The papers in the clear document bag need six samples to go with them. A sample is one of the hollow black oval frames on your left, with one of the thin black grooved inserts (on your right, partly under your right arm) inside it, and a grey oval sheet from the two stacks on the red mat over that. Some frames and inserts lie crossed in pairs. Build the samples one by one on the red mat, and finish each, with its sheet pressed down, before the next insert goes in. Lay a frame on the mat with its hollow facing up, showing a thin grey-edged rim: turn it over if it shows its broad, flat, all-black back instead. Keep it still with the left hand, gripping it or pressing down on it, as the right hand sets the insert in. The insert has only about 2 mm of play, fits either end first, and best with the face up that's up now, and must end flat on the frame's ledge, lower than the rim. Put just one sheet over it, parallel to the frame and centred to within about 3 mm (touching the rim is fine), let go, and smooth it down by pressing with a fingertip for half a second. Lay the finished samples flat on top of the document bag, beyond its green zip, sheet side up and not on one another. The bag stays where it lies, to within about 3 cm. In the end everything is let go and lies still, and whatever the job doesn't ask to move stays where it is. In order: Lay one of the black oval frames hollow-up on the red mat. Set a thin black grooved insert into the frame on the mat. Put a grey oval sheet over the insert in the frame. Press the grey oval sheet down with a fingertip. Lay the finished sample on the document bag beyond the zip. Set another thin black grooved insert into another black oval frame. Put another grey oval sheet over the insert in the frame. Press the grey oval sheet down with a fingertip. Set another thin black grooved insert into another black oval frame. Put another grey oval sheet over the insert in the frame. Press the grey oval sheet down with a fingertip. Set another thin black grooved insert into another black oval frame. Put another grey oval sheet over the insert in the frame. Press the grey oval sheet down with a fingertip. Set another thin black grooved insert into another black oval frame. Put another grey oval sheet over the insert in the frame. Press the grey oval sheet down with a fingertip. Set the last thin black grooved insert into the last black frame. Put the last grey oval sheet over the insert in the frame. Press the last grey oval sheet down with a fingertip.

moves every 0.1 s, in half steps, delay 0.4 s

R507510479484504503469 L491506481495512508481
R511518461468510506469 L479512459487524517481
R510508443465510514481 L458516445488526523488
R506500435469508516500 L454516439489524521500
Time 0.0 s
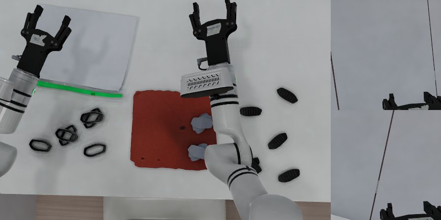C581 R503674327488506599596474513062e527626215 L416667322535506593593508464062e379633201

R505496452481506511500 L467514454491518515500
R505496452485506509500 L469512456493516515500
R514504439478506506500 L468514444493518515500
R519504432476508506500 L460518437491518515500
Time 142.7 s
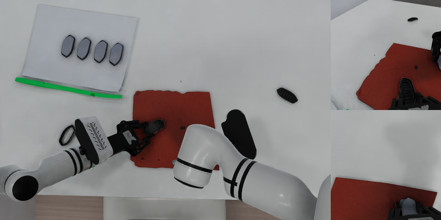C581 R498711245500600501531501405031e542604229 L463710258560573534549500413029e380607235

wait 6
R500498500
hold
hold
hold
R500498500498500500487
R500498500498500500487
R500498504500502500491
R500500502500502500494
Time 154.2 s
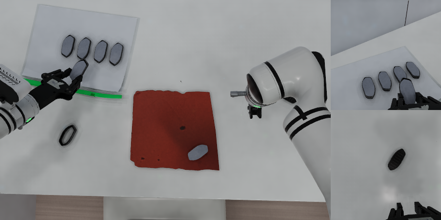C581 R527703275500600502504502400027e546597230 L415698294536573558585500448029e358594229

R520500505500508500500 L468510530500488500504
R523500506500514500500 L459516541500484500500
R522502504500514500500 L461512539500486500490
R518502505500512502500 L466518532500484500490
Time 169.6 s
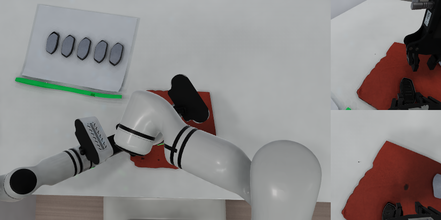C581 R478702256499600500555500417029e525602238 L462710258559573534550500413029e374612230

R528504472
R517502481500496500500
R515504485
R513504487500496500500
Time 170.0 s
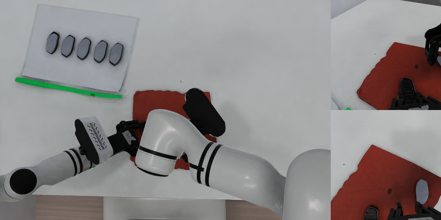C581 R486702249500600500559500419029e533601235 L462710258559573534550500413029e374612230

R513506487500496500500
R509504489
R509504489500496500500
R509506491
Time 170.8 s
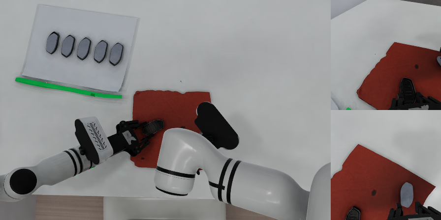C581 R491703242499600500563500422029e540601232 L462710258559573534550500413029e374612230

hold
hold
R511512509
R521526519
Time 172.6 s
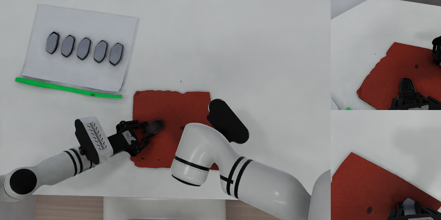C581 R496712245499600500563500422025e541604230 L462710258559573534550500413029e374612230

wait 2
R500492500
R500482500
R491468509500504500500
R481456517500510500500
R462460531502510500500
R451468542502508500500
R458480531
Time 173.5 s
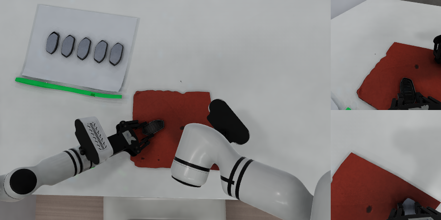C581 R497710245500600500562500422024e541603230 L462710258559573534550500413029e374612230

R458488533500506500500
R448494534498510500500e445510516
R446492536500508502500e449510512
R454496527500508500500
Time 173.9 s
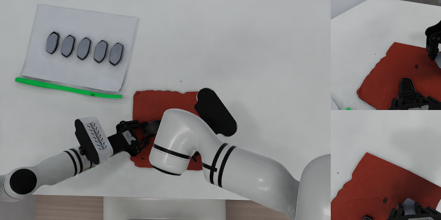C581 R489703251500600500557500418024e535601235 L462710258559573534550500413029e374612230

R457500523500508500500
R461502517500506500500
R477500512
R478500506
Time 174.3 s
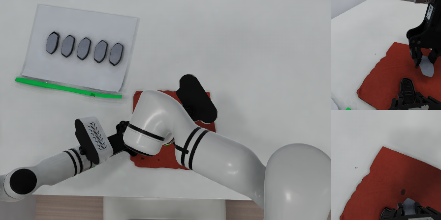C581 R480702257500600500553500415024e526602237 L462710258559573534550500413029e374612230

R478502504
R478502504
R480502503
R482500503
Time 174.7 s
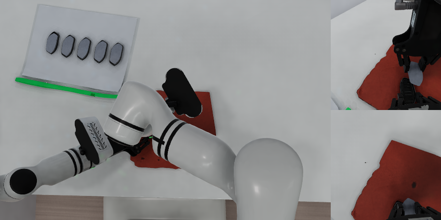C581 R474702260500600500550500413024e518602239 L462710258559573534550500413029e374612230

R484502499
R484502497
R486502497
R492500499
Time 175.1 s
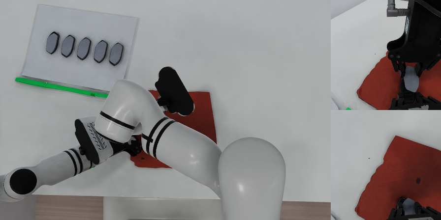C581 R470703261501600500550500413024e515603239 L462710258559573534550500413029e374612230

hold
hold
hold
R498512502
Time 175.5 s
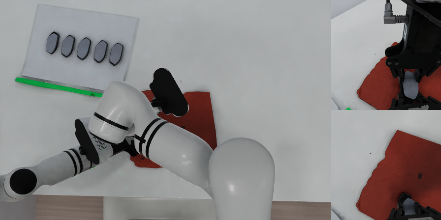C581 R468704260500600500550500413024e512603239 L462710258559573534550500413029e374612230

R498524500500496500500
R502526498
R504524498
R502518500
R502512498
R502506500
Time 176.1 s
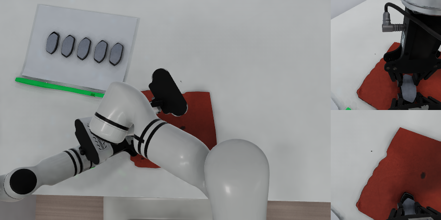C581 R467706261500600500551500414024e511604238 L462710258559573534550500413029e374612230

hold
R500502500500498500514
R500500500500498500507
hold
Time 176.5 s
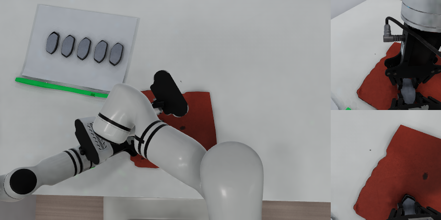C581 R467709260500600500551500414024e510606237 L462710258559573534550500413029e374612230

hold
hold
hold
hold
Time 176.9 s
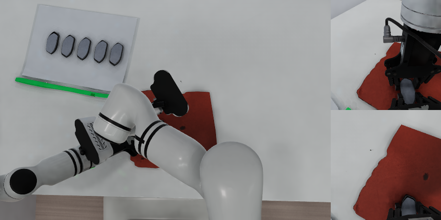C581 R467710261500600500552500415032e510606237 L462710258559573534550500413029e374612230

R500494500
R500486500
R503488492500502500486
R507496485500504502486
R509500487500502502491
R506504496
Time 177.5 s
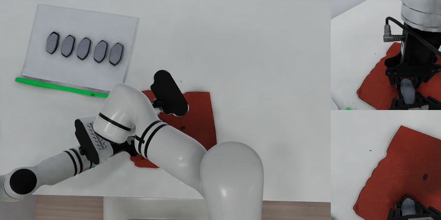C581 R468709261500600500552500415032e511606237 L462710258559573534550500413029e374612230

R500510500
R500512498
R502510496e496496502
R502508496e498494504
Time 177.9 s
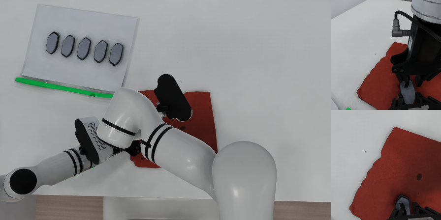C581 R469708259500600500550500414018e513606237 L462710258559573534550500413029e374612230

R504506500
R504502500
hold
hold
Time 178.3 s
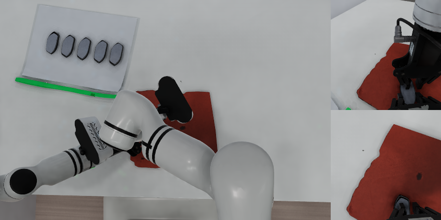C581 R469710258499600500551500414018e513606237 L462710258559573534550500413029e374612230

hold
hold
hold
hold
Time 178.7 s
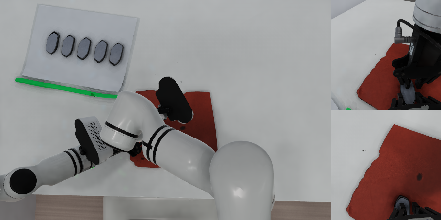C581 R469710258499600500551501414017e514605238 L462710258559573534550500413029e374612230

hold
R504490502
R506478502
R515468509
R521464513
R535464518500500502528 L500494500
R543464513500500502528 L500488500
R541468511500500500518 L483474511502492500490
R537472507 L468460524504482500490
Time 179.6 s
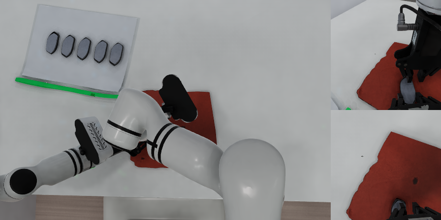C581 R473706259500600500550500414017e517603238 L462710258559573534550500413029e374611230

R526478506 L452462533502480500490
R524482506 L445470538502482500490
R512488503 L453478539502484500490
R508490503 L453482539502486500490
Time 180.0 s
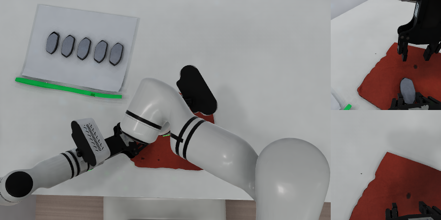C581 R482700261501600500551500414045e525599239 L460707258558574536553499415029e372609230

R506490502 L447480546502486500490
R510488503 L437480550502484500490
R504492504 L460484535502490500490
R502492502 L460488535502490500490
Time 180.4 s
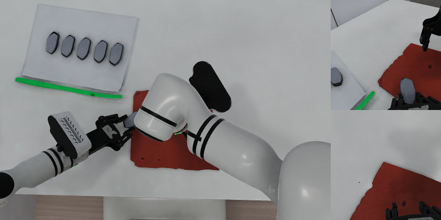C581 R488698262501600500551499414045e530597239 L450702263553574542562499422029e366605229

R502492502 L451486542502488498490
R506492504 L435488553502484500490
R500494502 L456492537502490502490
R500494502 L458490537502490502490
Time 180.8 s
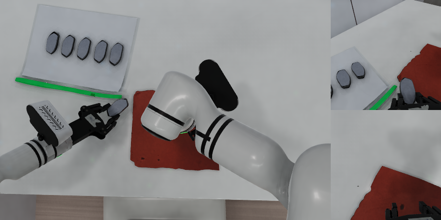C581 R490696262501600500551499414045e533595238 L441700270550574546568499427029e360602227

R500492502 L451490546502488500490
R502492504 L436490557504484500490
R498494502 L456492537502490500490
R500494500e510504493 L458494537502490500490
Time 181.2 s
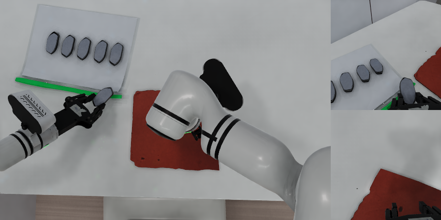C581 R492696262501600500551499414045e534595238 L431699276546574549574499433029e356600225

R502494500 L451492546502488500490
R502494504 L436494555502484502490
R498494504 L456494537502490502490
R500494504 L459494539502490500490
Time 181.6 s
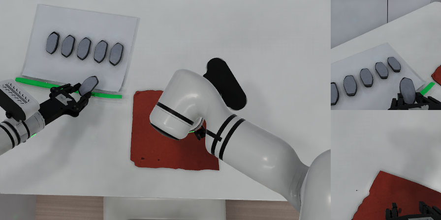C581 R494695262501600500551499414045e536594237 L422698283542574553579499438029e353598223

R502492502 L451496546502488500490
R504492502 L436498555504484502490
R498494502 L460496537502490500490
R498494502 L462500535502490500490
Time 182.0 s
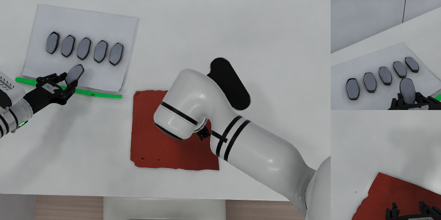C581 R495694262501600500551499414045e537595237 L412698291538574556583499445029e352598222

R500494502 L453502545502488500490
R504494504 L440504554502484500490
R500494502 L462500537502490500490
R496494502 L464504537502490500490
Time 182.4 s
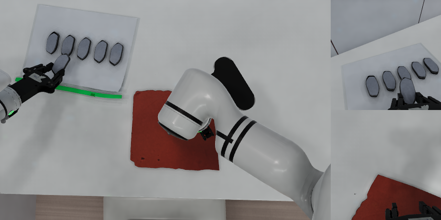C581 R497694262501600500551499414045e538594236 L403699298533574559587500452029e352598221

R492496503 L455510545502486500490
R492496503 L457506543502484500490
R492498503 L467510538502484500490
R492498503 L467516542502482500490
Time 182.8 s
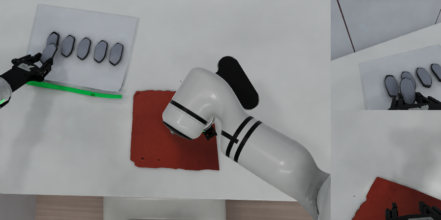C581 R498693262501600500551499414045e539594236 L393701305528574561591500459029e353601221

R494498502 L469522538502478500490
R496498500 L478524532502478500490
L492520523502488500490
L499514516
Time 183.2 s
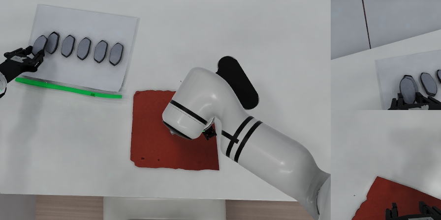C581 R498693262501600500551500414045e540594236 L384704312521574564595500469029e357605222

L501506510
L500502506
L498498506
L498498506
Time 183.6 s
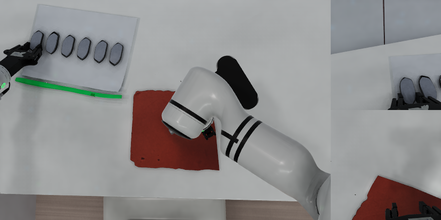C581 R497693263500600500551500414045e539594236 L380709316514574566598500480029e364610224

L498496506502500500514
L498496504502500500508
L498484500
L498472496
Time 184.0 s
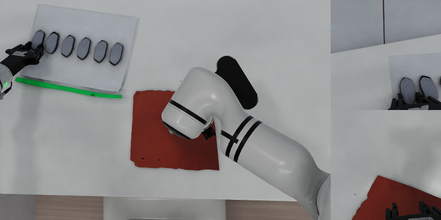C581 R497693263500600500551500414045e539594236 L381711317514574566598500480029e365612224

L493454482
L488448471
L486460477
L489464483
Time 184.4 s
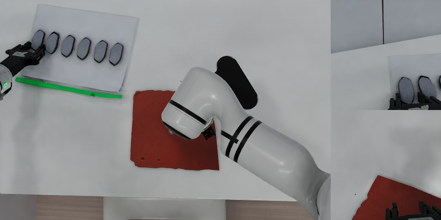C581 R497693263500600500551500414045e539594236 L381709316514573566598499480037e363610223

L493466484
L493468486
L493472490
L493476492
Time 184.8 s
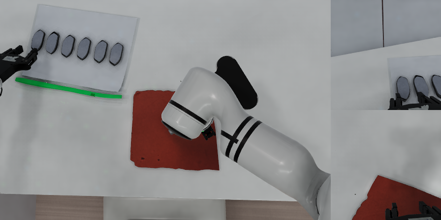C581 R497693263500600500551500414045e539594236 L380702311514573566598499480037e354602222

L494480496
L496484496
L496484496
L496482496
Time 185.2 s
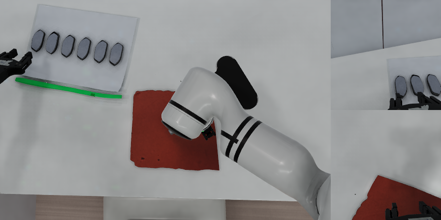C581 R497693263500600500551500414045e539594236 L379697308514573566598499479037e350596220

L494484498
L496488502
L498494504
L498494506
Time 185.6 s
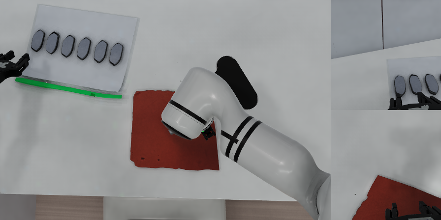C581 R497693263500600500551500414045e539594236 L379694306514573566598499480037e348594219

L498494506
L498494506
L498496504
L500496504
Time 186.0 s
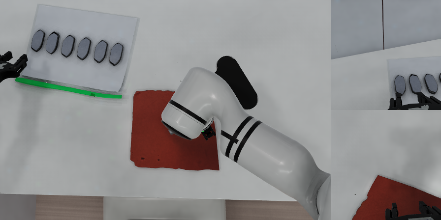C581 R497693263500600500551500414045e539594236 L378693305514573566598499480037e348592219

hold
hold
hold
hold
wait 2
